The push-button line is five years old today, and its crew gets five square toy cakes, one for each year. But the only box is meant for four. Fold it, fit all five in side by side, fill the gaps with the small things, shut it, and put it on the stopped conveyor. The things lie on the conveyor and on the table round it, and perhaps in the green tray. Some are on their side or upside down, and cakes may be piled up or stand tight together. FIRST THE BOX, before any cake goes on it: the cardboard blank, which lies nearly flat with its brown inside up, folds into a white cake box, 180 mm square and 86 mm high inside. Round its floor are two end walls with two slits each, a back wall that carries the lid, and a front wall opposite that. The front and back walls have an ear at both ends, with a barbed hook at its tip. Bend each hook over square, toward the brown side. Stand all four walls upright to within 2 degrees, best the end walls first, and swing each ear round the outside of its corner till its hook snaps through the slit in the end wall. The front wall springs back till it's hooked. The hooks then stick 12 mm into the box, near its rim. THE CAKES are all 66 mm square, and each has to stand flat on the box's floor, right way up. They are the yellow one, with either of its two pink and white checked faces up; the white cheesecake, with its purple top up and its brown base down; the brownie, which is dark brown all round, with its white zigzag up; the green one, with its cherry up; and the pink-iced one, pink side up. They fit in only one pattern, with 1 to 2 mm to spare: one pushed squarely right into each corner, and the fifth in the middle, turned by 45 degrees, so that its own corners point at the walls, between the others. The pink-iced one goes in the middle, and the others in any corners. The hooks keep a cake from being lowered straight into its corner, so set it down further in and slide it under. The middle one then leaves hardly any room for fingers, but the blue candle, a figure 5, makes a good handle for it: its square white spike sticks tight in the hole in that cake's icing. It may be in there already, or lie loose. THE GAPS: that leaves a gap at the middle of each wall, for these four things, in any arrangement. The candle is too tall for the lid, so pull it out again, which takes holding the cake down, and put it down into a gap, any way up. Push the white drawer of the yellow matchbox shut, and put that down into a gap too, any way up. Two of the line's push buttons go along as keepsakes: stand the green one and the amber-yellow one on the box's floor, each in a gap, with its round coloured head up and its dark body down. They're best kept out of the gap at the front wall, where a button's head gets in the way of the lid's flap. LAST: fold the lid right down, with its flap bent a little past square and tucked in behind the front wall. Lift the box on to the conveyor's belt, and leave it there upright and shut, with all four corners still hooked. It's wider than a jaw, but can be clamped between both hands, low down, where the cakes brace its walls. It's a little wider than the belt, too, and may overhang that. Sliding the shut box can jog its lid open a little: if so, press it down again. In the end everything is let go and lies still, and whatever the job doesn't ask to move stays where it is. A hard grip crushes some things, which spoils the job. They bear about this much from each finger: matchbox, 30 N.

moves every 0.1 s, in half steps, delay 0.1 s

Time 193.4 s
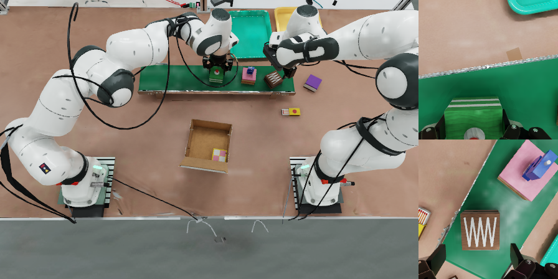C571 R578745423500600499449500586086e616611334 L507759430500600500599500488067e417659358

L498500500500500502485
L500500500500500500485
L498500500500500500485
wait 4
L500470500
L500438500
L497416478
L494402456
L487422423
